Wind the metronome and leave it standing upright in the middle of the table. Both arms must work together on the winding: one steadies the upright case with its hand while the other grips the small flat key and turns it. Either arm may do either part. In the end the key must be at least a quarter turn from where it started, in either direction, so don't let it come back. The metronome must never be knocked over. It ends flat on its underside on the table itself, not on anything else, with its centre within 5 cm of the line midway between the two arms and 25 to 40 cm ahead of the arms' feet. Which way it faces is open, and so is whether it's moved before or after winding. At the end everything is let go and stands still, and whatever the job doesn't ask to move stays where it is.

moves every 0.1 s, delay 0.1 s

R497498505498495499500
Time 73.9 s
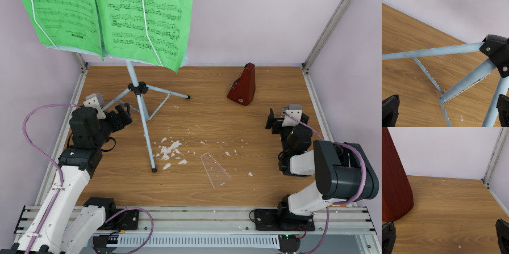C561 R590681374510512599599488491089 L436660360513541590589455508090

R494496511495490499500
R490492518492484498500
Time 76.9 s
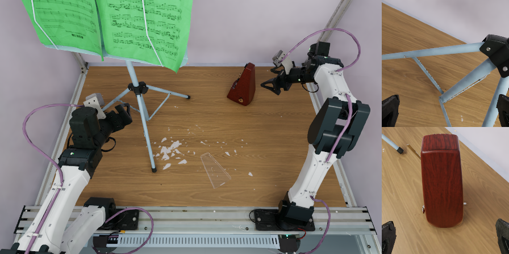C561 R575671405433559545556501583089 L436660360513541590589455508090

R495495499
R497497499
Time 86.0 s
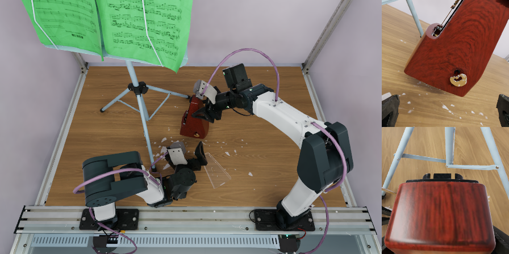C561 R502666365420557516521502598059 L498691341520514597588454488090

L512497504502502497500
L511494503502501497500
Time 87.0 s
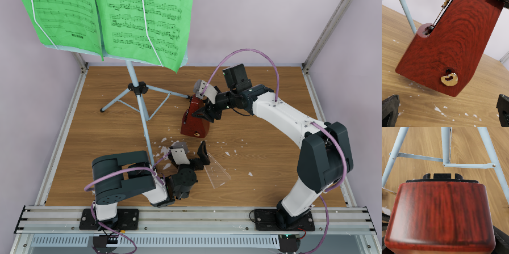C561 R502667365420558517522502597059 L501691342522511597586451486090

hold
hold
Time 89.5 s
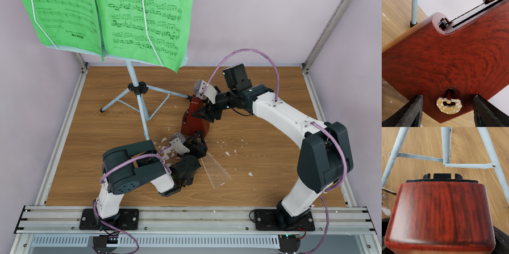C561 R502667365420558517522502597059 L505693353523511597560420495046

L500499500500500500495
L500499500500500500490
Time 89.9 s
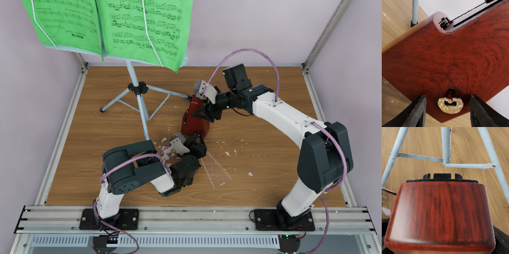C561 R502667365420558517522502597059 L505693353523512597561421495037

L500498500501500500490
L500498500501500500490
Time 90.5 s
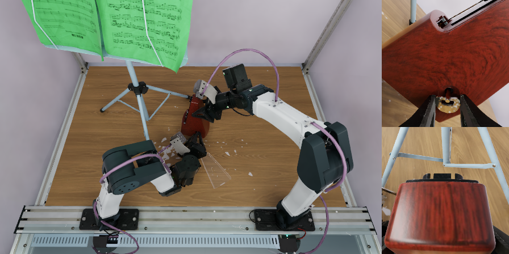C561 R502667365420558517522502597059 L505693353524512596560420495022

L499500500500500500495
L499500500505502523495
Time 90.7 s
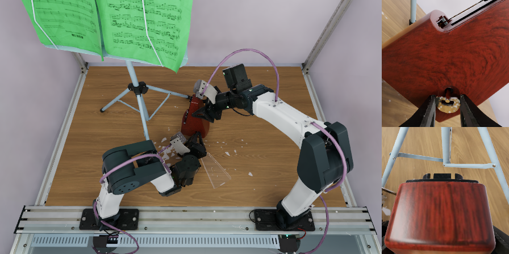C561 R502667365420558517522502597059 L505693353524512596560420495022

L499500500510504545505
L499500500515507565500
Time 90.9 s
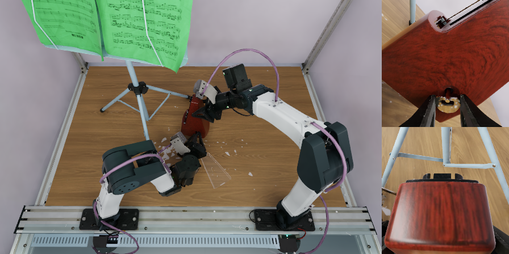C561 R502667365420558517522502597059 L505693353524512596566425493022

L499499500517508575500
L500499499518509580500
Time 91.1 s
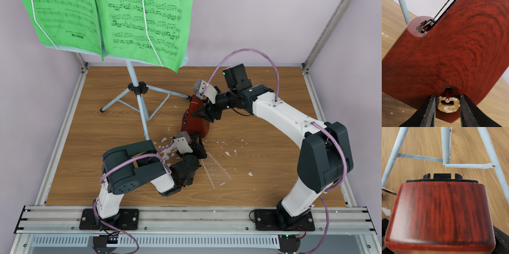C561 R502667365420558517523502597059 L505693353523512597584448487022

L500498499519509582500
L501498499519510583500
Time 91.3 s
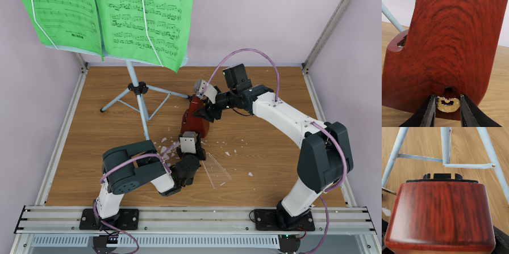C561 R502667365420558518523502597059 L504694353522512597597483481022

L502498499519511584500
L503498498519511584500
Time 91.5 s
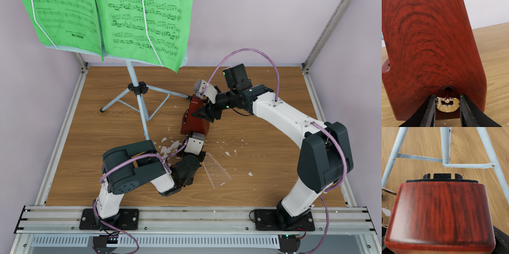C561 R502667365420558518523502597059 L504693354521512597595522477022

L504498498519512584500
L504498498514509562500
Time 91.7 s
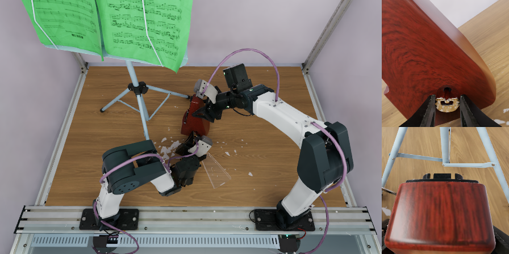C561 R503667365420558518523503597059 L504693354520512597578558477022

L505499498509507539500
L505499498504505520500
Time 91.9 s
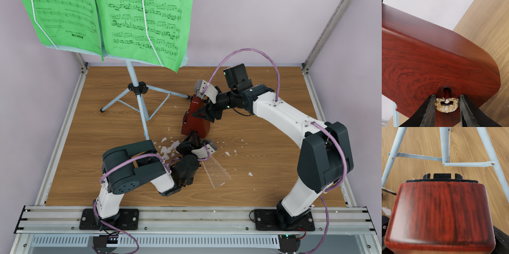C561 R503667365420558518524503597059 L503693354520512597551583479022

L505500498502504510500
L505500498501504505500
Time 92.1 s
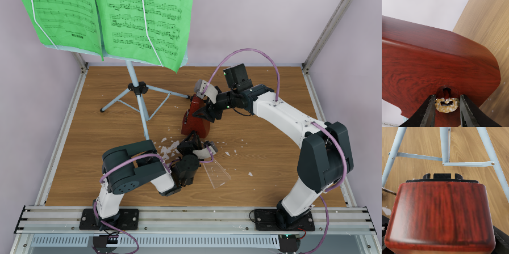C561 R503667365420558518524503597059 L503693354520512597547586480022

R498499500 L505500498500504502500
L505500498500503500500
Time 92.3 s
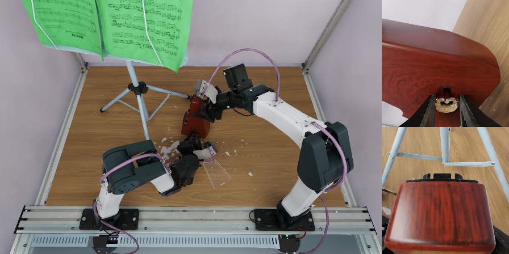C561 R503667365420558517523503597059 L504693354520512597543588480022

L505500498500503499500
L504500498500503499500
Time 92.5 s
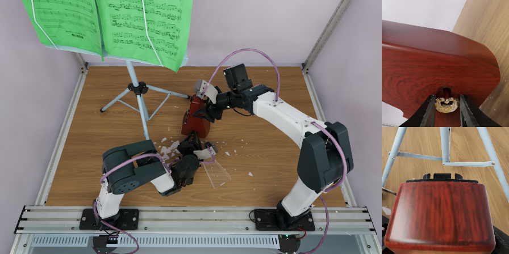C561 R503667365420558517523503597059 L504693354520512597543588480022

L504500498500503499500
L504500498500503498500
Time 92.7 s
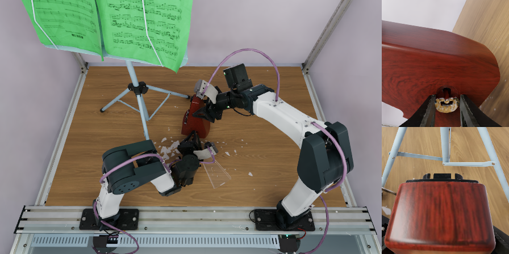C561 R503667365420558517523502597059 L504693354520512597542588480022

L504500498500502498500
L504500498
R499498500 L503500498
L503500499
L502499499
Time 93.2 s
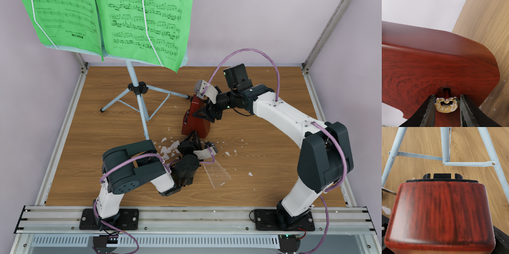C561 R503667365420558517523502597059 L504693354520512597542588480022

L502500499
L501499500500501499523
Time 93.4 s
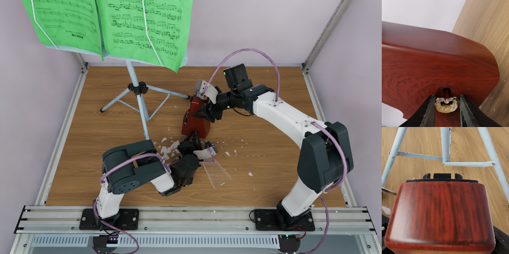C561 R503667365420558517523502597059 L504693354521512597542588480022

L501500500500501499523
L499500500500499499518
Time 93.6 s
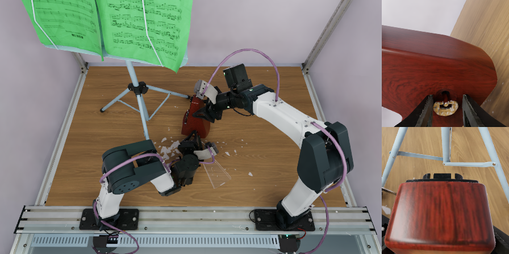C561 R502667365420558517522501598059 L505693353524512596543588478035

R502500501 L492502501500495501500
R503500501 L490503502499494502500
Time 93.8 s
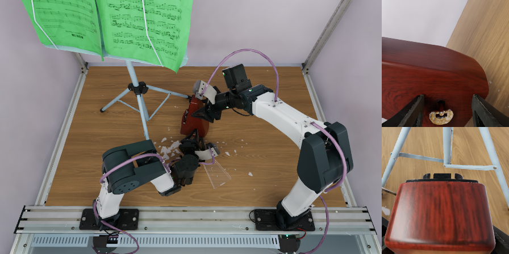C561 R502667365420558517521500598059 L507692353527511596544587477044

R503501501 L490504502499494502500
R503501501 L489502495499494502500
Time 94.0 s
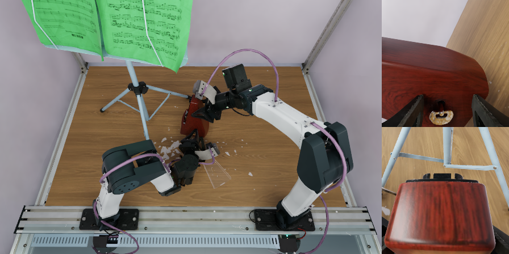C561 R502667365420557517521500598059 L507692353527511596544587478044

R503501501 L489501487499495502500
R501508498 L488497474499497503500
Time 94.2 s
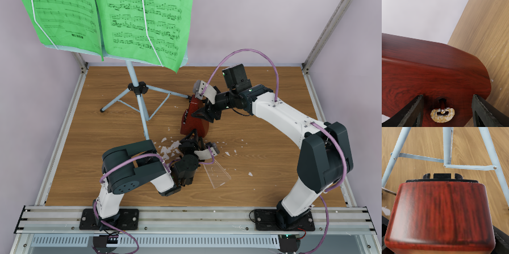C561 R502667365420557517521501598059 L506692353525511596544587478044

R500514496499501501490 L487491467
R500518494 L487485469
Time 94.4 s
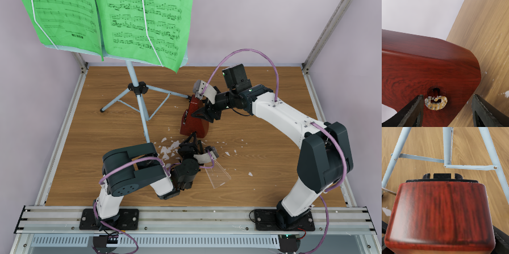C561 R502667365420557517522501598059 L505693348525513596542588477044

R500522494 L488484475501497499500
R499519496502500501490 L488489481500496500500
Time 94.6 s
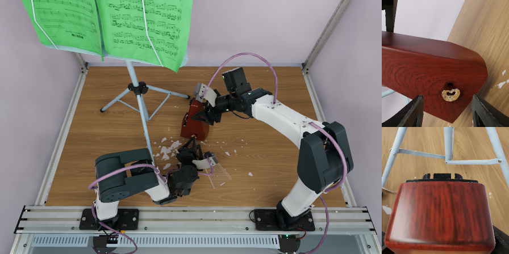C561 R502671364420558516522504597059 L504690343526512596543587478044

R497515498504500502490 L488495483500496502500
R496512499505500502490 L488495486500496502500
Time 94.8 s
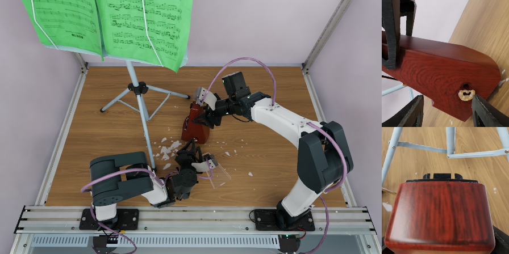C561 R502674363420558516522505597059 L503689340526511596544587478044

R497511499505500502490 L489495488500497502500
R497509500504500502490 L490496491500497502500
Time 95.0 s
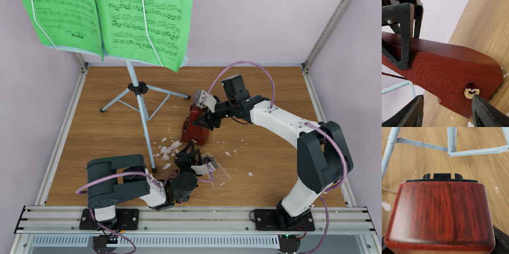C561 R502676362420558516522504597059 L503688338525511596544587479044

R498506501504500501490 L491497493500497502500
R498506501503500501490 L493499496500498502500
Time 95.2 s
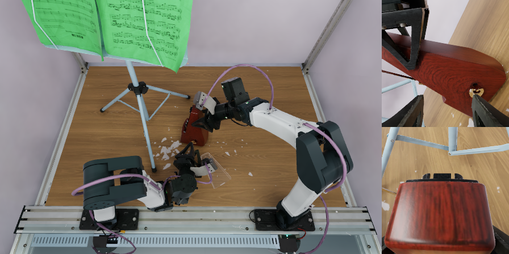C561 R502678362419557516522503598059 L502687336525511596545587479044

R498508501503500501490 L493500498499498502500
R499512500 L493500499
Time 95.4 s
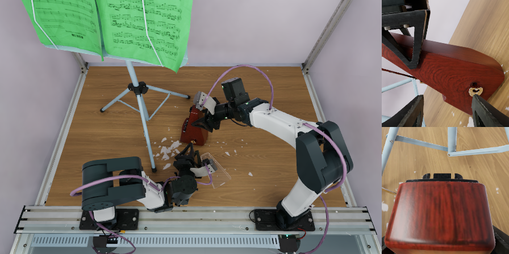C561 R502678362419556517522502598059 L502687336524511596545587479044

R499511499 L494499499
R499509500 L494499499
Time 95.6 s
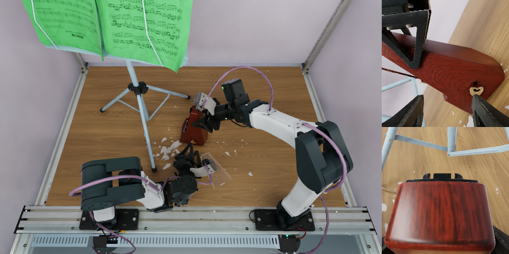C561 R502679362419556517522502598059 L502687336524511596545587479044

R499507500 L495500499
R499508500 L497501500
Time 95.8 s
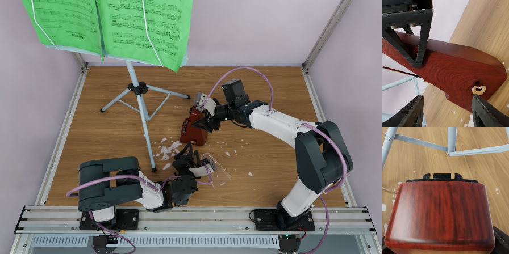C561 R502679362419555518522501598059 L501687336523511597544587479044

R499508499
R499508499
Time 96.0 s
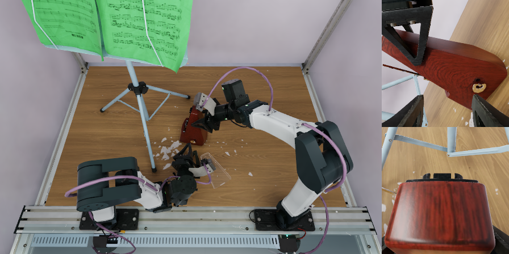C561 R502679362418555518522501598059 L500687336522512597544587479044

R499508499
R500508499
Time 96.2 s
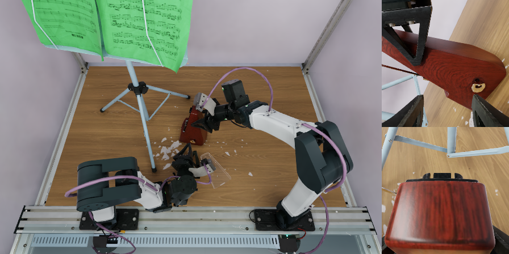C561 R501679362418554518522501598059 L500687336522512597543588479044

R501508499
R501508500
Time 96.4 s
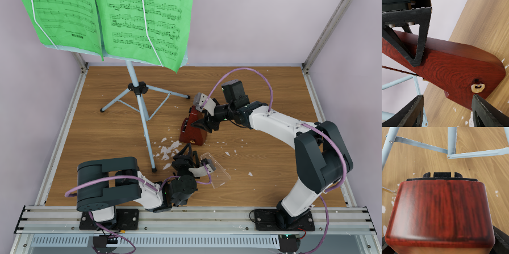C561 R501679362418554518522500598059 L500687336522512597543588479044

R502507500
R502507500
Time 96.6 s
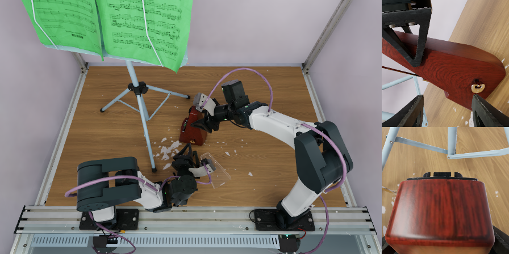C561 R501679362418554518522500598059 L500687336522512597543588479044

R502507500
R502507500
R502507500
R502507500
R502507500499501498530
R502507500499501498530
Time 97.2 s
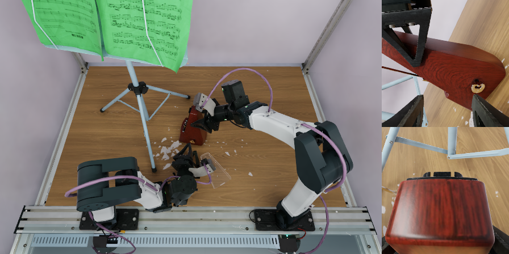C561 R501679362417553518521500598065 L500687336522512597543588479044

R502507500499501498524
R503507499498501498500
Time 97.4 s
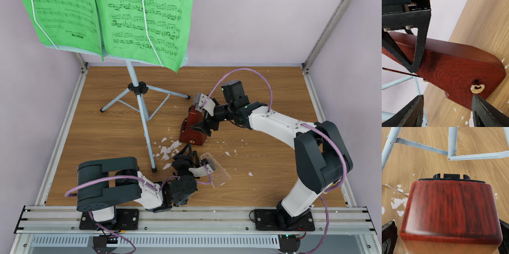C561 R501678362417553518521499598087 L500687336522512597543588479044

R503507500497502498500
R503506500497502498500
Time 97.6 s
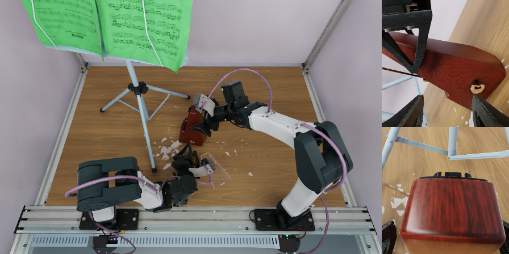C561 R501679362417553518521499598088 L500687336522512597543588479044

R503505500498501498500
R515497496497501499500
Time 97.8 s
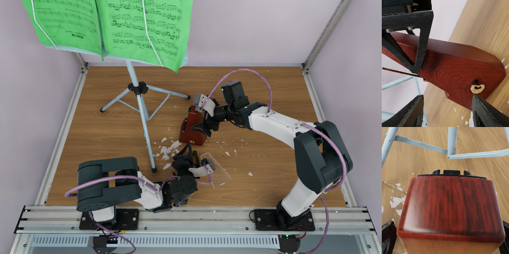C561 R501679362418554519521498598088 L500687336522512597543588479044

R526487493
R540476489
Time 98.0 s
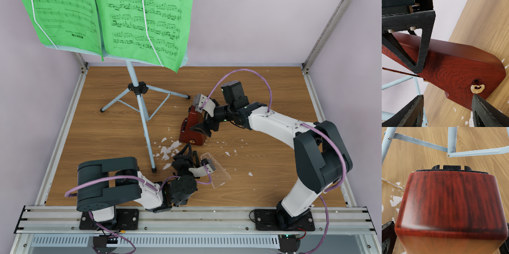C561 R502680362419555518522500598088 L500687336522512597543588479044

R550460486
R536460486502498503500
